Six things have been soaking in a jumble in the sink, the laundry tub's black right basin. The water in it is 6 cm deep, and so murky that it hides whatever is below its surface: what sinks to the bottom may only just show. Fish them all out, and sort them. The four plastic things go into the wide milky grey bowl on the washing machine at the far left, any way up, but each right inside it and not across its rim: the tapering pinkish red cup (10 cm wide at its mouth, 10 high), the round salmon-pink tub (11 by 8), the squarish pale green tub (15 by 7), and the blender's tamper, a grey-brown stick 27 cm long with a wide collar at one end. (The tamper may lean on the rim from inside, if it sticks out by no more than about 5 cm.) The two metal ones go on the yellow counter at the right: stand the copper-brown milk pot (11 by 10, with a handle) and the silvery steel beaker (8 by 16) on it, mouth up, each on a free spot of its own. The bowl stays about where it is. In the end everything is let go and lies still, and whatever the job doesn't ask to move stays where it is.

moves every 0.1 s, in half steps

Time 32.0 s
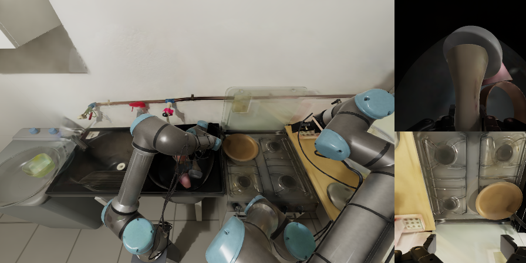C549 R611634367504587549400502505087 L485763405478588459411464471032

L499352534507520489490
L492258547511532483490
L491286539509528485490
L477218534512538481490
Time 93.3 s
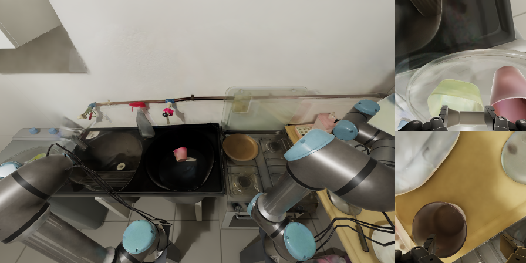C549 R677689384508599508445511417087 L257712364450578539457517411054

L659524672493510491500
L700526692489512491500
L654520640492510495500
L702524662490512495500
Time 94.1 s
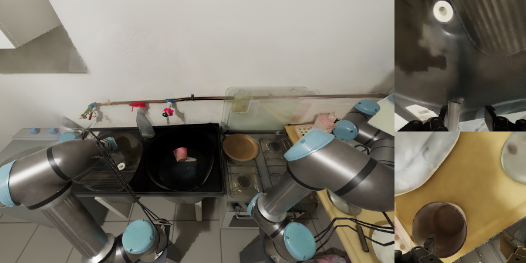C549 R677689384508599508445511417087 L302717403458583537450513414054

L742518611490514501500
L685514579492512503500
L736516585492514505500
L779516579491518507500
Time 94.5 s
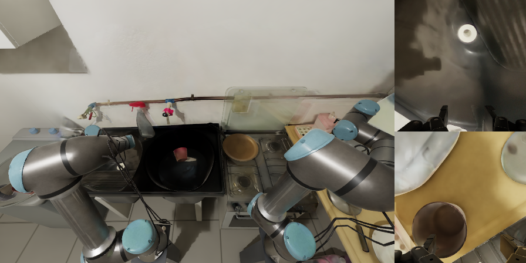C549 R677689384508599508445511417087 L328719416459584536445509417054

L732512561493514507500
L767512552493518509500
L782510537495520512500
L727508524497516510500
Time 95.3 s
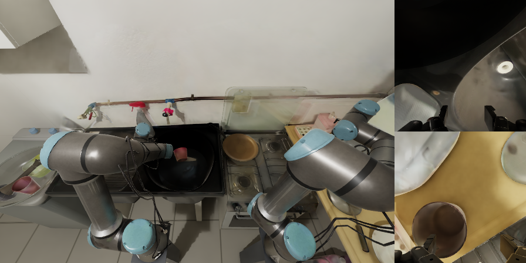C549 R677689384508599508445511417087 L393721425457581540432501427054

L698498472505520514500
L686496465505520514500
L681494459507520513500
L669494454509520513500
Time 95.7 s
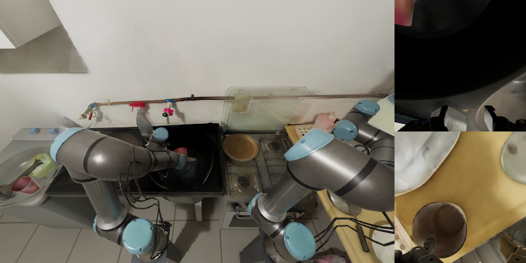C549 R677689384508599508445511417087 L416720421456577546426498433054

L647492456509518511500
L617494460509516509500
L584496471507512507500
L553498480504508504500
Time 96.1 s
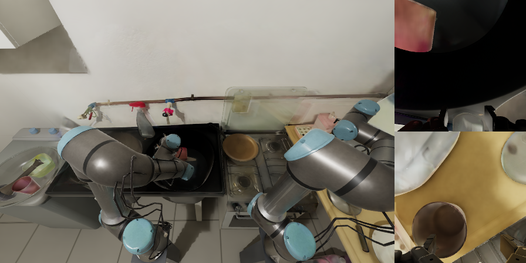C549 R677689384508599508445511417087 L430720417457574551422497437054

L531498487
L515500493
L508500497
hold
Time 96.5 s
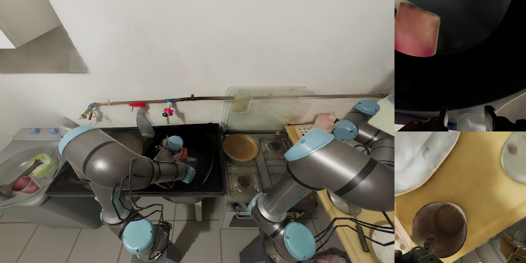C549 R677689384508599508445511417087 L434719416457573553421498439054

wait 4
L504504504496502502500
L517514515488508505500
L541530531473518508500
L566550547457530512500
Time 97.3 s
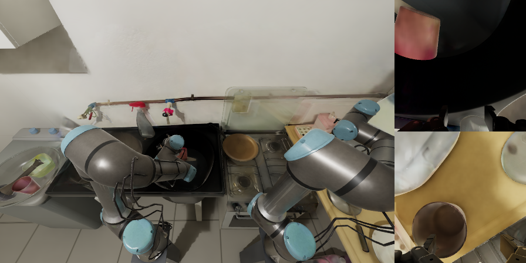C549 R677689384508599508445511417087 L436721417457575551419493442054

L587568561439544513500
L604584572425554514500
L616594575415564511500
L624598572408570508500
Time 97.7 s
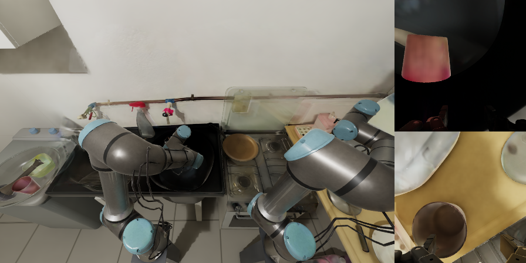C549 R677689384508599508445511417087 L448730425462585536410474464054

L626598566404572504500
L623594556404572498500
L614586545409570491500
L603574536415564487500
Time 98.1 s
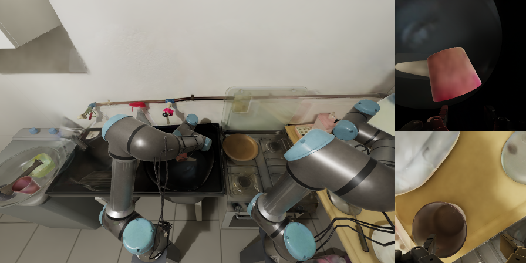C549 R677689384508599508445511417087 L461740432467593514406467499054

L588562525426558484500
L572548518439546485500
L551534512455534488500
L533522507471522490500
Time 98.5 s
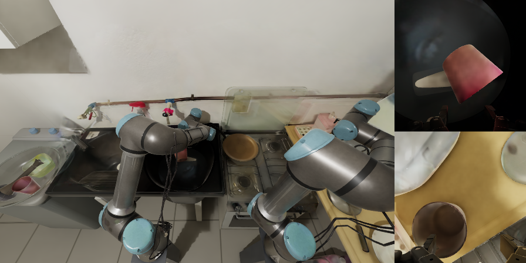C549 R677689384508599508445511417087 L471747435473596492407477530054

L518512505483512493500
L508508503492506497500
L504504502
hold
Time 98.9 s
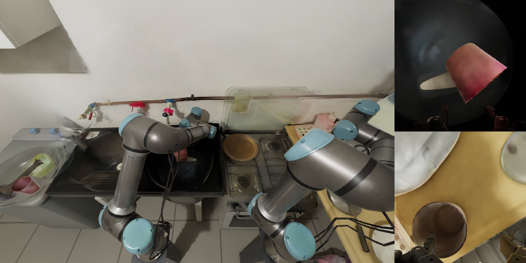C549 R677689384508599508445511417087 L474748435475596487408481536054

hold
hold
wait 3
L498512496500492502500
L498522494500486502500
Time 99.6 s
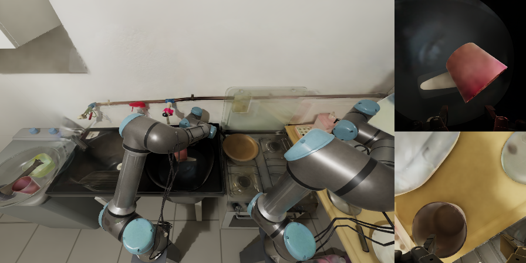C549 R677689384508599508445511417087 L474749435475596486408482535054

L497534490500480504500
L497538488500478504500
L495542488500482504500
L491544489500488502500
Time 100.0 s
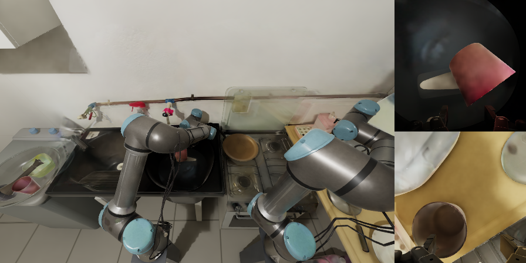C549 R677689384508599508445511417087 L473753434475596484406480528054

L489546489500492502500
L489548489
L487548489
L489546491
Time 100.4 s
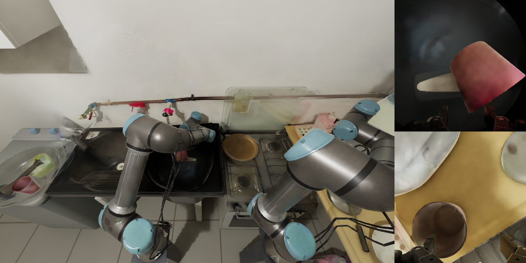C549 R677689384508599508445511417087 L472758433475595484405480525054

L489544491
L489540493
L491532493
L492528495
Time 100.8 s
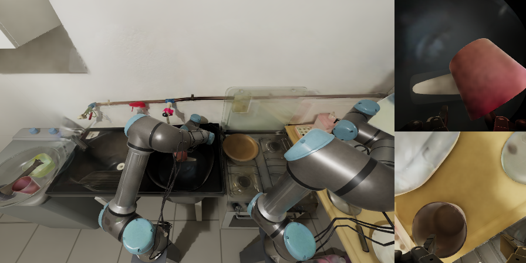C549 R677689384508599508445511417087 L471763432475595484405479525054

L494520497
L496516496
L496512496
L498508496
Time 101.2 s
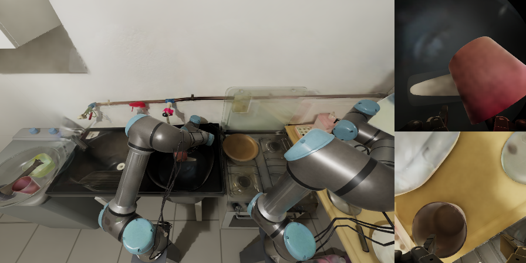C549 R677689384508599508445511417087 L470765432475595484405479525054

L498506498500500500460
L498504498500500500460
L498502498500500500460
L500502498
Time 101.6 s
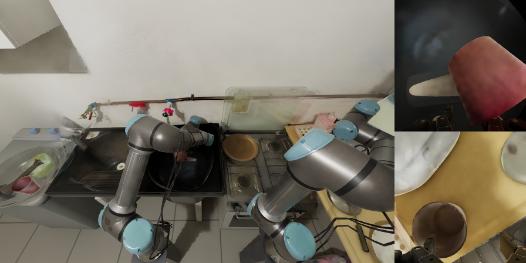C549 R677689384508599508445511417087 L470766432475595484405479525034

L500502500500500500460
L500500500500500500473
L500500500500500500486
L500500500500500500486
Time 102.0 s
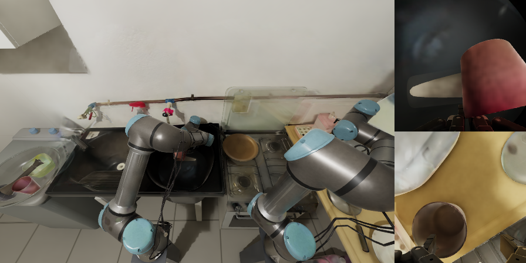C549 R677689384508599508445511417087 L470766432475595484405479525009

L500500500500500500492
L500500500500500500492
L500500500500500500492
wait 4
L499490492
L501480486
L500472478
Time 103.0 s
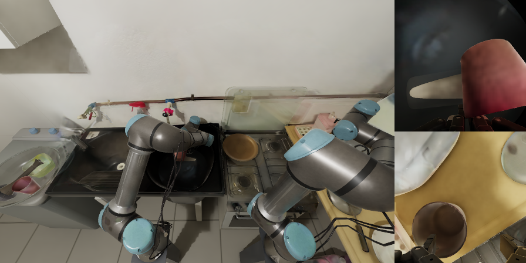C549 R677689384508599508445511417087 L470766431475595483405479525009

L502462474
L502458472
L502458470
L502458470
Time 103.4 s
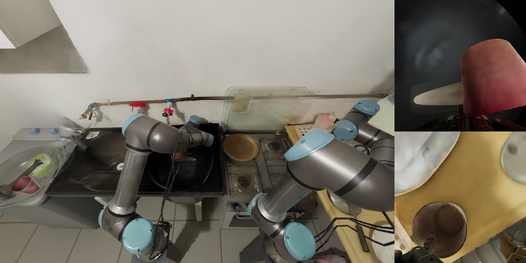C549 R677689384508599508445511417087 L470761428475595484405479525009

L502458470
L502458470
L501456468
L501456468
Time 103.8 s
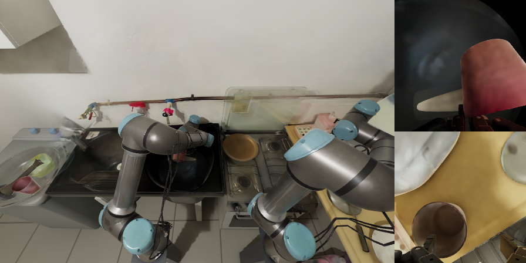C549 R677689384508599508445511417087 L470757424475595484405479525009

L501458468
L502466476
L501476484
L501484492
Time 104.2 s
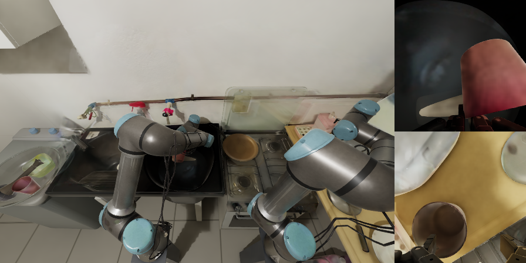C549 R677689384508599508445511417087 L470753421475595484405479525009

L502490496
L502494498
L502496500
hold
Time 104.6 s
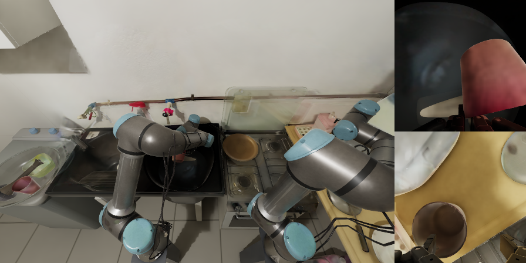C549 R677689384508599508445511417087 L470752420475595484405479525009

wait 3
L513470515504500498492
L544388547515494493492
L585262579531488485492
L578276574529488488492
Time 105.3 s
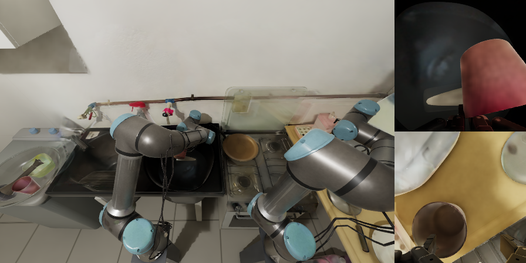C549 R677689384508599508445511417087 L474741425478597488404480522008

L561318555523490490492
L575228554533486483492
L557284537527490486492
L573152532540482477492
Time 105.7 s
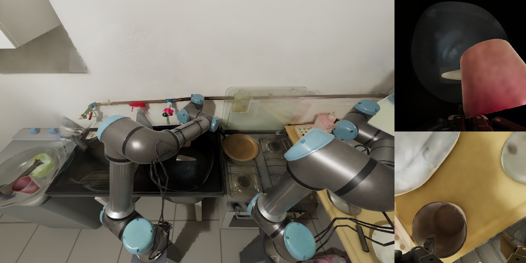C549 R677689384508599508445511417087 L483713432484599499402484515008

L556216518533486481492
L541280509525490486492
L537200485532486479492
L525266484525488484492
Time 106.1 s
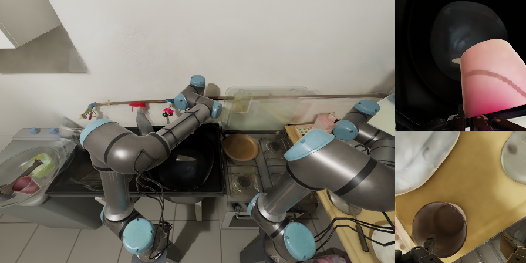C549 R677689384508599508445511417087 L489680433491599511401490508008

L520176454532484475492
L511244459526488480492
L501218438528486476492
L496292448521490482492
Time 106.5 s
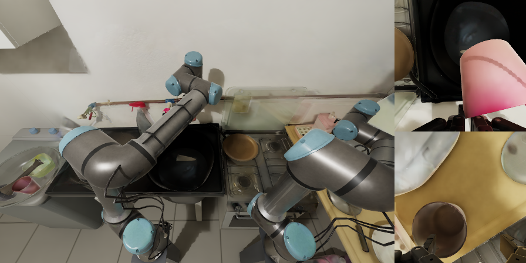C549 R677689384508599508445511417087 L491646428499597523400498501008

L492320449517492485492
L493380464511494489492
L494426476507496493492
L497458486504498496492
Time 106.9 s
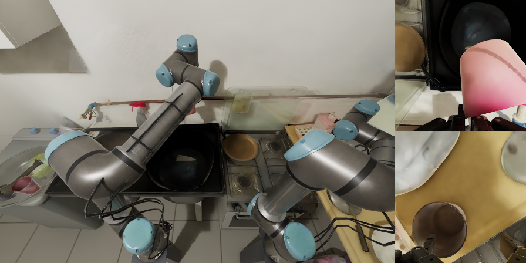C549 R677689384508599508445511417087 L490630424503596528400504499008

L498480494
L500490498
L500496500
hold
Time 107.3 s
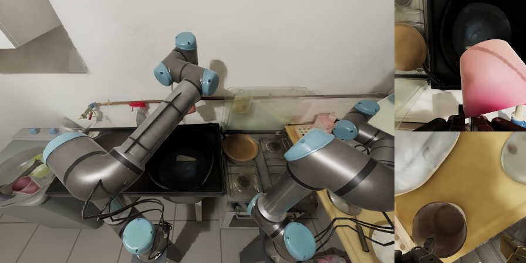C549 R677689384508599508445511417087 L490628423504596529400504498008

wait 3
L483500511502498502492
L441494541506494502492
L372486583512488503492
L290478626518482505492
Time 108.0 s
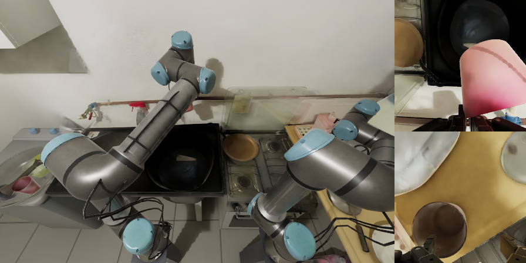C549 R677689384508599508445511417087 L484627427503595531400504496008

L312482610516484505492
L243476625521478508492
L301482593515482507492
L225476601519476510492
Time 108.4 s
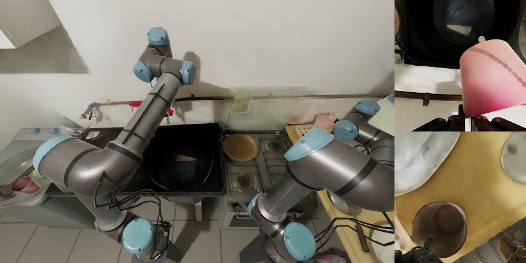C549 R677689384508599508445511417087 L457624441498592538401502488008

L283482574515482509492
L205474574519476514492
L268480553515482511492
L197474545517476517492
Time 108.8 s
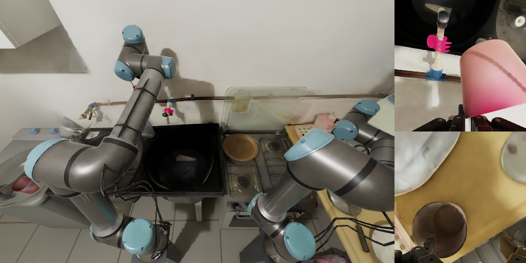C549 R677689384508599508445511417087 L427621450490589544402499480008

L266480529513482513492
L210474516513476517492
L280482506509482513492
L247478493509480517492
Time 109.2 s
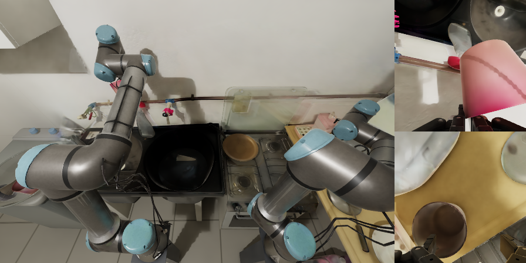C549 R677689384508599508445511417087 L396618453481586548404495471008

L250478480509480517492
L279482478507482515492
L338488481505486512492
L399494486503492508492
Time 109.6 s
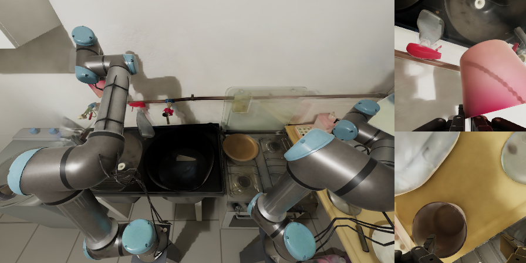C549 R677689384508599508445511417087 L370615450472583549407490464008

L445498492
L474502498
L488502501
L494504502
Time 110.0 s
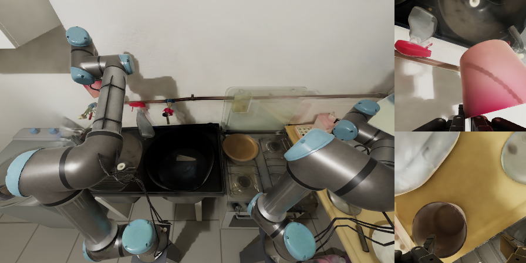C549 R677689384508599508445511417087 L365615450470582549408489463008

L498502502
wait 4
L486506505502498500492
L439524519504494500492
L365552537506486502492
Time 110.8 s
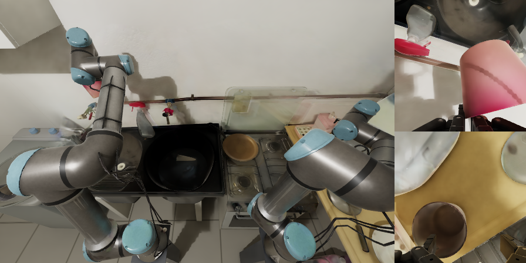C549 R677689384508599508445511417087 L362616451470582549408489462008

L269588547508476501492
L291578539508480501492
L214612531510472503492
L277590516508480503492
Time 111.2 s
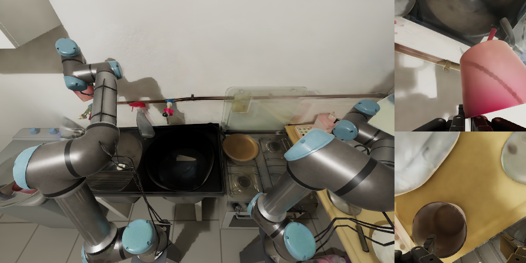C549 R677689384508599508445511417087 L340624456465580549412489454008

L191630495508472505492
L256604490506478505492
L314580487504482504492
L235620455506476505492
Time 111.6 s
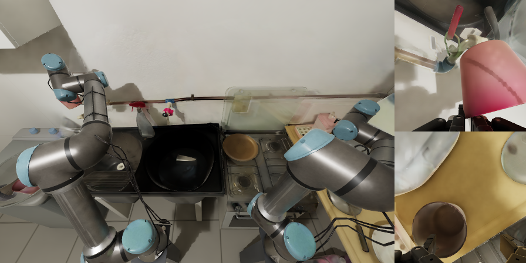C549 R677689384508599508445511417087 L307639456458578547417489445008

L292596459506482505492
L179654408509472509492
L242626417507476507492
L304598432506482505492
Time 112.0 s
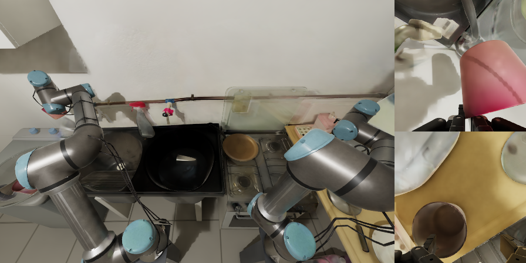C549 R677689384508599508445511417087 L276653449452575545423489437008

L237642377507476507492
L295612398504480506492
L337592415504484506492
L269638352505478508492
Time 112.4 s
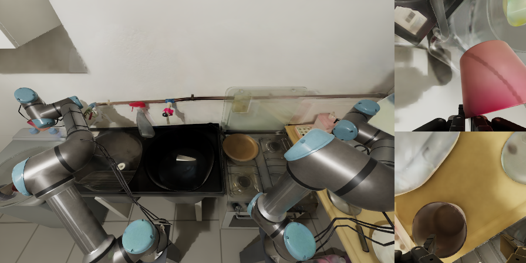C549 R677689384508599508445511417087 L251667437446573543429488430008

L319610378504482506492
L249664300505474510492
L304632335505480508492
L355600371502484506492
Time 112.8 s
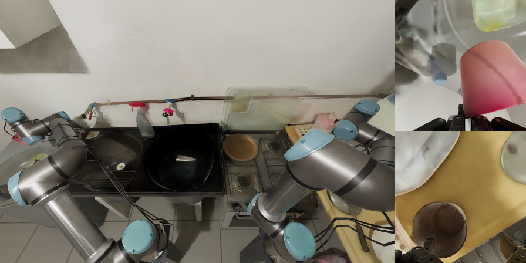C549 R677689384508599508445511417087 L225683419440570539436488424008

L329628325503480508492
L372598364502486506492
L342628312503480510492
L381600351503486508492
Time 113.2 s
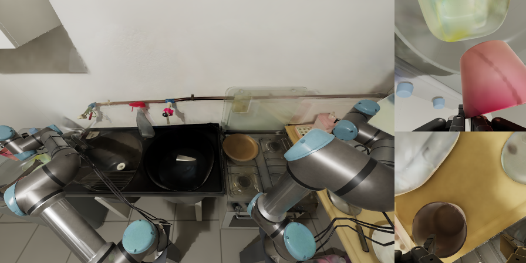C549 R677689384508599508445511417087 L208696401436568535442487420008

L380608335503484508492
L404590359500486506492
L431566395500490504492
L456544429500494502492
